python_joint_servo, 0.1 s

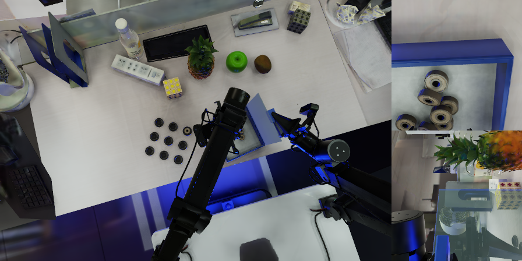R joints 16 81 18 67 -19 91, 345 -137 177, 81 58 2, 0 2 -100, 8. L joints -39 132 123 -76 3 -132, 357 -6 71, 0 -9 -100, 100 4 -1, 30. Camera 274 132 882, 13 -4 -99, -26 -96 1
right.servo_j([0.281, 1.422, 0.309, 1.165, -0.329, 1.585])
right.gripper.move(0.008)
left.servo_j([-0.686, 2.304, 2.153, -1.320, 0.052, -2.305])
left.gripper.move(0.030)

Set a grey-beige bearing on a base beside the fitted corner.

right.servo_j([0.253, 1.456, 0.293, 1.229, -0.349, 1.656])
right.gripper.move(0.000)
left.servo_j([-0.703, 2.318, 2.163, -1.310, 0.059, -2.339])
left.gripper.move(0.029)
